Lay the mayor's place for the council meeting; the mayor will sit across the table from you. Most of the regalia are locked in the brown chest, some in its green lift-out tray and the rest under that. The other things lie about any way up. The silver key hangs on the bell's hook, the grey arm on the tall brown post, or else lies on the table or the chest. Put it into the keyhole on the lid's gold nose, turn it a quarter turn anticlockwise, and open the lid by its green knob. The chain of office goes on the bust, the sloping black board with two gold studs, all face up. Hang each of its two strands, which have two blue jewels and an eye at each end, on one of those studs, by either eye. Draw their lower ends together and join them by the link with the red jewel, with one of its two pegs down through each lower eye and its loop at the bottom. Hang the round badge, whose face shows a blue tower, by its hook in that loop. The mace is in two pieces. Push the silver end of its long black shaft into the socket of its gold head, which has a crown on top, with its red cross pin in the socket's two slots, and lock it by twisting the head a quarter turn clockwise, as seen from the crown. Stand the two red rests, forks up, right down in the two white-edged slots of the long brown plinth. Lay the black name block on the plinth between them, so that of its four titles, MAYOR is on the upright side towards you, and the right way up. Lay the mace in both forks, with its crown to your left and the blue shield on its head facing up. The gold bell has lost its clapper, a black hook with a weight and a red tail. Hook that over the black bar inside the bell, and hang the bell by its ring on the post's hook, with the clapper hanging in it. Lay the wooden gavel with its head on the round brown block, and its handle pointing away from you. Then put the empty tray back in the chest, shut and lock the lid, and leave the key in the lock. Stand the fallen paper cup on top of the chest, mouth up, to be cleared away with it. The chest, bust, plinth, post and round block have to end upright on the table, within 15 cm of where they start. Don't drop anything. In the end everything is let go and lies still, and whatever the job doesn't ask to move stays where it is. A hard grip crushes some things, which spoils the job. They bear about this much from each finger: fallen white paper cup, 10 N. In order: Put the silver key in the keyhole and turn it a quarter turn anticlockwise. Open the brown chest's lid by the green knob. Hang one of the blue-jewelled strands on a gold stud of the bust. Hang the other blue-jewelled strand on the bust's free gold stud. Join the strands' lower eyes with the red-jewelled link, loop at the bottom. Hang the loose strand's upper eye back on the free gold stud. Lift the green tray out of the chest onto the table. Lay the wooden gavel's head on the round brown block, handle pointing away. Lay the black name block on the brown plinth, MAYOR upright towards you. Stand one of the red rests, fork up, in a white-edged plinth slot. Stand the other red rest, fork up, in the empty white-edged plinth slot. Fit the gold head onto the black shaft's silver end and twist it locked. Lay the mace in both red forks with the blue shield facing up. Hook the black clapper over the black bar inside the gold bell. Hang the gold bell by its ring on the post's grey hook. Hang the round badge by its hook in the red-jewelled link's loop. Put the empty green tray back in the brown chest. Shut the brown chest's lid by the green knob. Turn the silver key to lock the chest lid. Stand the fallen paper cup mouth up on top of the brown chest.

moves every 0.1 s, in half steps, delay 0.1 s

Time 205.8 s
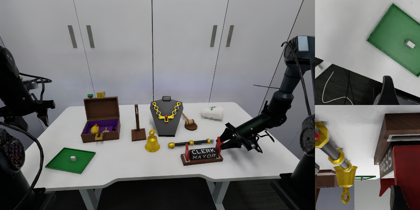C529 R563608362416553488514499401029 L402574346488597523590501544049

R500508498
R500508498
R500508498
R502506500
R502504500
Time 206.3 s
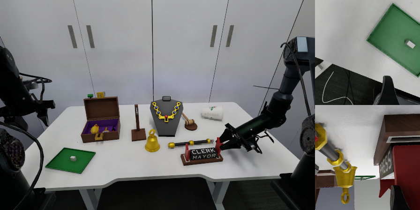C529 R563609362416553488514499401029 L402574346488597523590501544049

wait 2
R504510500
R508516500
R506520502
R506522502
R504516502
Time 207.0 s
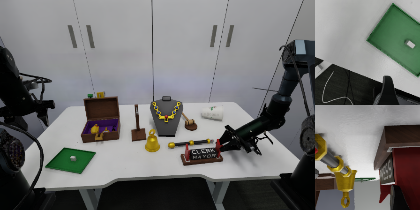C529 R563612362416553487514498401029 L402574346488597523590501544049

R504508500
R504502500
R504500502
R504502502
R504500502
R504500500
R504500502
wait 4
R502500500500500500520 L499502518498504498500
R502502500500500500520 L500506534496506498500
R502502500500498500516 L505522576492512496500
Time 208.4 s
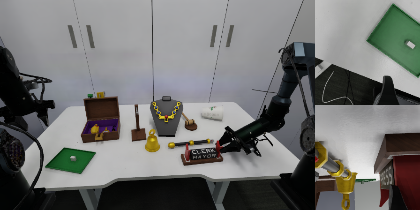C529 R564613362416553488513498401039 L402574347489597522590501543049

R496500498 L511536609488518493500
R494498496 L522554626486520493494
R492498494 L531564624484520493494
R500494494 L539578613484518495492
R510488497 L546584603484518495494
